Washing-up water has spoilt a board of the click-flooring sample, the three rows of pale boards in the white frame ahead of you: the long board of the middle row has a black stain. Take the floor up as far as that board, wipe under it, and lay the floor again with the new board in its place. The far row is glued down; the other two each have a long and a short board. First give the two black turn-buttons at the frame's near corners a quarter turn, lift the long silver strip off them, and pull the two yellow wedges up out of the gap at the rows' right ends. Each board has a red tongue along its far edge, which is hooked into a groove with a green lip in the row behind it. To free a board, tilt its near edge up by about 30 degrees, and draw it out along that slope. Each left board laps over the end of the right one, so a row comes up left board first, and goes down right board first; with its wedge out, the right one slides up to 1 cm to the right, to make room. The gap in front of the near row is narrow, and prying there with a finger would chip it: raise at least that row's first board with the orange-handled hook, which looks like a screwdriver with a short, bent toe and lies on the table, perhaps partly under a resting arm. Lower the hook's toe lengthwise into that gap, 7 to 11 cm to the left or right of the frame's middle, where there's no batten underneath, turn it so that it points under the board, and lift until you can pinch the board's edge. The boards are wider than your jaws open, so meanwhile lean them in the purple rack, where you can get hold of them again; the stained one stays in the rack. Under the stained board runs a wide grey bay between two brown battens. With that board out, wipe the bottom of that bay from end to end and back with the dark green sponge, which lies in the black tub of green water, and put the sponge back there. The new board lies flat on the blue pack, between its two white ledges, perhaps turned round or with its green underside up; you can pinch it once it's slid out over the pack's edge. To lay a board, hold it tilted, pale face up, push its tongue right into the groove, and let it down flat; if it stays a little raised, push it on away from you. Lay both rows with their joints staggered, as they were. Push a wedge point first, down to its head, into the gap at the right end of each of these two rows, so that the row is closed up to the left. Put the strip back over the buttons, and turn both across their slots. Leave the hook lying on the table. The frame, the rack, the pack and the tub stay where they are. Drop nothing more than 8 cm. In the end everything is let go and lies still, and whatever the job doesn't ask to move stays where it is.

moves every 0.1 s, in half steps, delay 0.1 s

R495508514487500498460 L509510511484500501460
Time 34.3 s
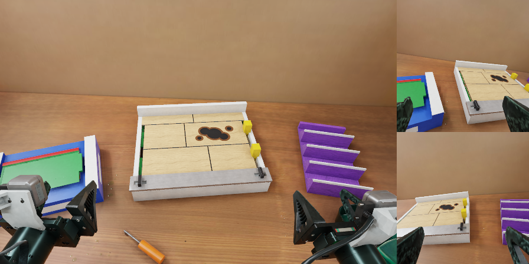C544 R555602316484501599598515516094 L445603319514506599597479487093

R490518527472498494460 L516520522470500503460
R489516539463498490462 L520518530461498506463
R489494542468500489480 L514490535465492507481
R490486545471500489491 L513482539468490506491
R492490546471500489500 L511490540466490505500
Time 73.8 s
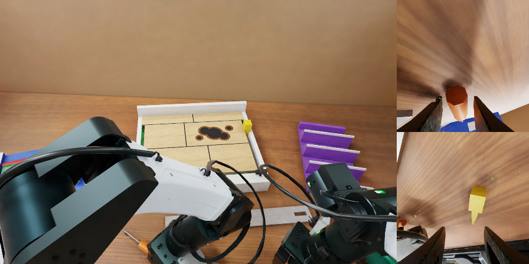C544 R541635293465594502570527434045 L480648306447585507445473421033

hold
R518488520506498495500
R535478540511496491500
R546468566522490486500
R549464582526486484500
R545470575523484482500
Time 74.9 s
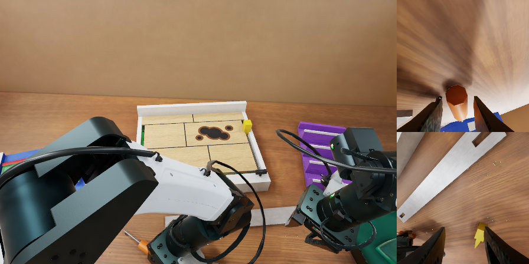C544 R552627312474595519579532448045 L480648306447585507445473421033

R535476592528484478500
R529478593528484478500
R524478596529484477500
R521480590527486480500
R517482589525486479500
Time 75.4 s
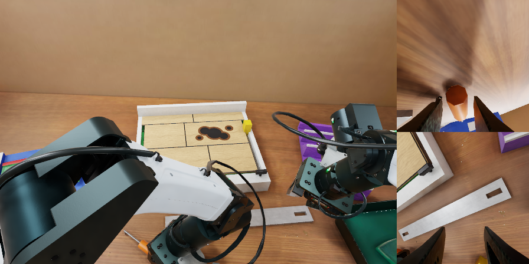C544 R556624329481592535588531464045 L480648306447585507445473421033

R512484595528486478500
R510486589527488480500
R501488587525486479500
R495490592526484477500
R493490589525486479500
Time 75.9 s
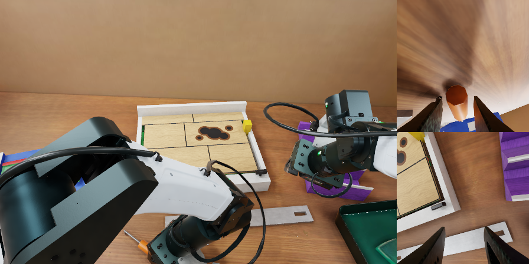C544 R557622346487586550593528477045 L480648306447585507445473421033

R491494587525486479500
R486494591527486480500
R484496590525488479500
R479500586524488480500
R476500591525488479500
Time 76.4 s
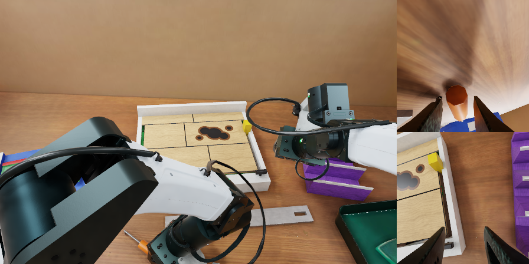C544 R554623362490577563598520491045 L480648306447585507445473421033

R475500588527488480500
R469506586525488479500
R466508581524490480500
R464510577520490482500
R477506555515494486500
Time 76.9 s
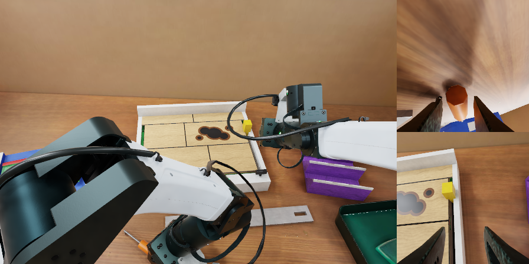C544 R548624378490566575599511504045 L480648306447585507445473421033

R480504548513496489500
R477502545514498491500
R473502544513498492500
R475506538510498493500
R481504536507498493500
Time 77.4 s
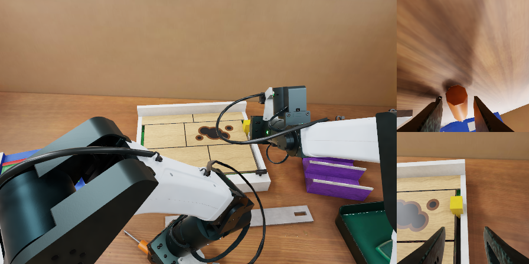C544 R544626385490561579599505508045 L480648306447585507445473421033

R485502534509500494500
R484500533509500494500
R483502530509500494500
R483502530509500494500
R486500527508500496500
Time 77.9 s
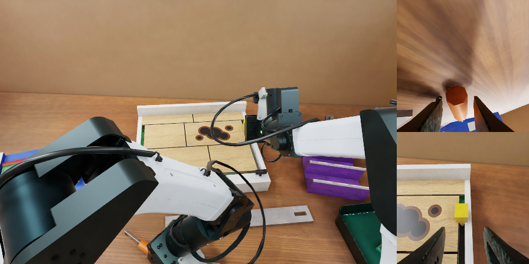C544 R541627388490558581599502511045 L480648306447585507445473421033

R488500523505502496500
R490498520
R493496520
R494498518
R493500517
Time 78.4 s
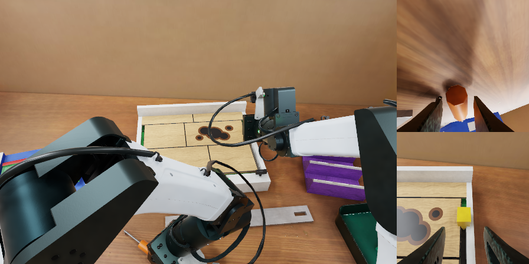C544 R540627389490557581599501512045 L480648306447585507445473421033

R495500511
R497500508
R501496506
R500498503
hold
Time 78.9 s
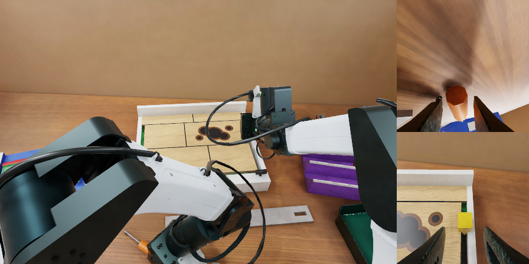C544 R540627391491556582599499511045 L480648306447585507445473421033

hold
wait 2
R500512507
R500522517
R498530523
R500532524
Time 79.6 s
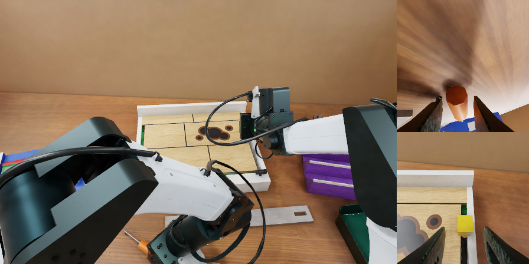C544 R539630393492556582599499511045 L480648306447585507445473421033

R501526526
R502524524
R504514515
R505506506
R506498505
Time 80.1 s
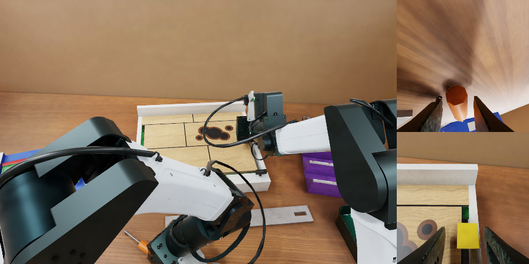C544 R539636397492557582599499511045 L480648306447585507445473421033

R506496505
R505496504502500501464
R506500502502500501464
R504500501502500501483
R501502498499498502490
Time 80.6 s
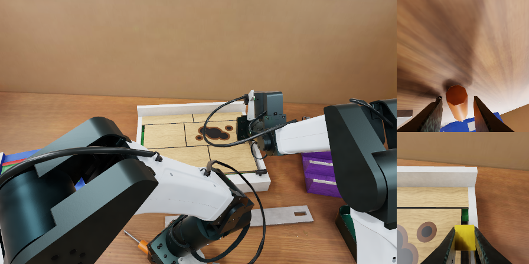C544 R539635398492556583599499510020 L480648306447585507445473421033

R500502497499498502490
R500502497499498502490
R500488497502498501490
R500476497504498501490
R500462497506500502490
R500448497509500501490
R500434497512500504490
R500418497515500503490
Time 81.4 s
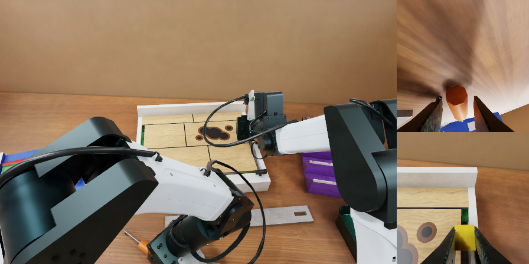C544 R539635398492555583599499510020 L480648306447585507445473421033

R501394496519500504490
R502384494522500504490
R503408492518500503490
R503440490510500503490
R503470490
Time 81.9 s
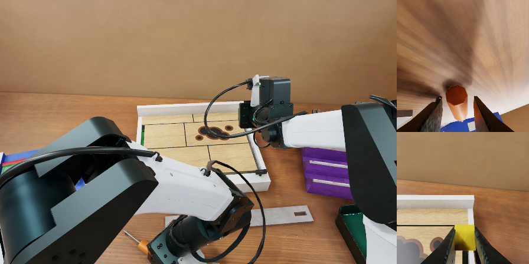C544 R538621399490547588599500511020 L480648306447585507445473421033

R503478490
R504478488
R504478488
R503476492
R502478497
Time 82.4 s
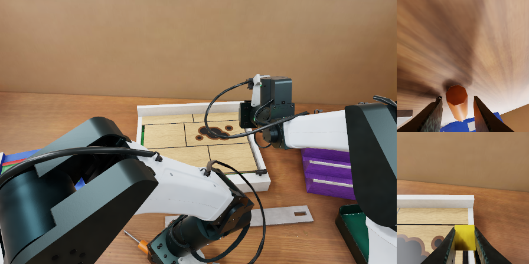C544 R538620398490546588599501511020 L480648306447585507445473421033

R502488497
hold
R501504498
R501504498
hold
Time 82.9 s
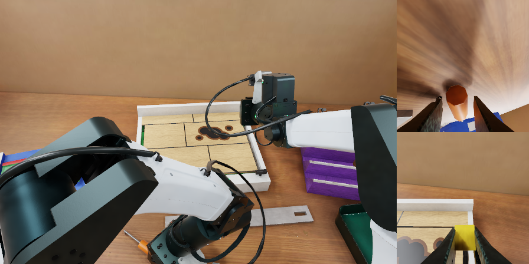C544 R538617398490545589599501511020 L480648306447585507445473421033

hold
R521492485492498497490
R540484472486498495490
R557466462485496494490
R561454457486492492490
R546462464487490493490
R544472463486488492490
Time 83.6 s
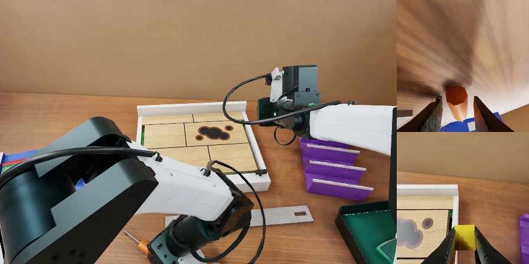C544 R548615391492556582600500510020 L480648306447585507445473421033

R547482460483488490490
R553474462483488490490
R556462464487486491490
R557456470490484490490
R556456471491484489490
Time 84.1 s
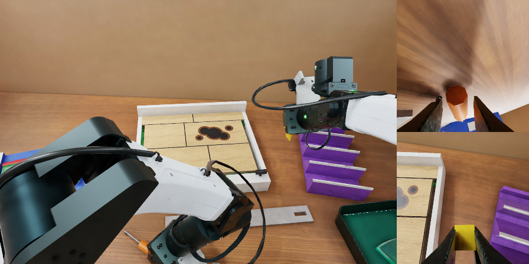C544 R562615377492573568599498514020 L480648306447585507445473421033

R556460471490484490490
R557464470488484489490
R561466470488484489490
R561470470489484487490
R561472470489484487490
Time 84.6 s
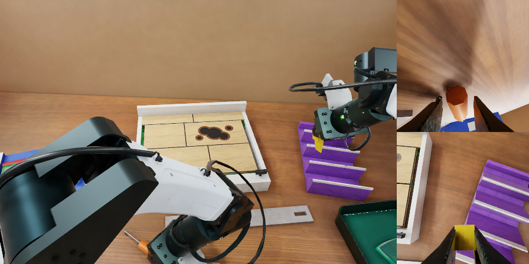C544 R576613365493584553598496518020 L480648306447585507445473421033

R562476469487484488490
R564478470487484488490
R567486472487482488490
R567498469484482488490
R570510469481484489490
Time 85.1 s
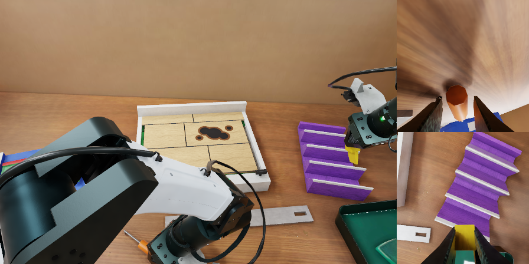C544 R590609354496592540597494524020 L480648306447585507445473421033

R571520467477484488490
R575526465475484487490
R577528465475484487490
R579530463473486486490
R579530463473486486490
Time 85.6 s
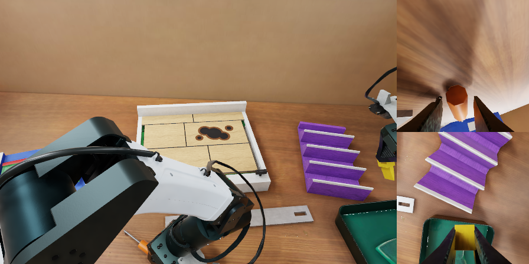C544 R603610343498597526595494530020 L480648306447585507445473421033

R580534462472486487490
R581536460472486487490
R582538458471486486490
R580540454471486486490
R580540454469486488490
